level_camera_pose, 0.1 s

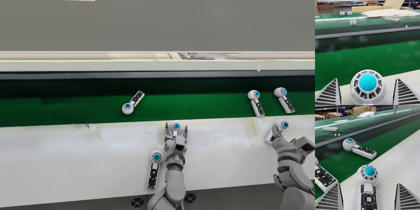R 721 671 174, 62 47 63, 71 0 -70, 98. L 151 715 215, 16 46 87, 98 0 -18, 99. Camera 758, 6 90 43, 100 -7 0
R680668294562547563571500430098 L538679304516546587598500482099

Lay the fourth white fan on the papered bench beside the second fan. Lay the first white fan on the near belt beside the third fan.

R680668294562547563571500430100 L537668301516546587598500482100
